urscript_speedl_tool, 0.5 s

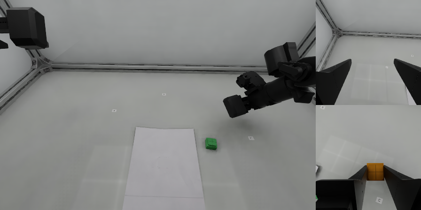R 284 361 341, -16 88 45, 94 0 34, 26. L -298 130 312, -4 65 76, 100 0 6, 86. Camera 439, 0 72 70, 100 -1 0

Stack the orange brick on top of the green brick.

speedl(in_tool([-0.124, -0.203, -0.068, -0.38, 0.01, 0.64]), a=5) # right
rq_move(214) # right
speedl(in_tool([0.000, 0.000, 0.000, 0.00, 0.00, 0.00]), a=5) # left
rq_move(0) # left
